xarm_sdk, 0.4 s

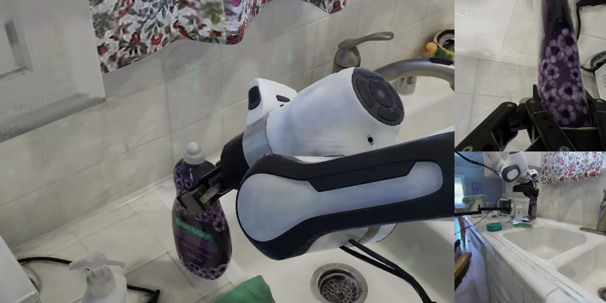R 560 473 197, 42 51 -75, -73 69 6, 42. Camera -41 519 820, 73 -11 -67, -15 -99 0
arm.set_servo_cartesian([559.9, 472.9, 197.2, 175.7, 41.4, -136.2])
arm.set_gripper_position(406)

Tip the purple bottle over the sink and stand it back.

arm.set_servo_cartesian([578.4, 501.4, 191.9, 180.1, 43.9, -131.7])
arm.set_gripper_position(32)
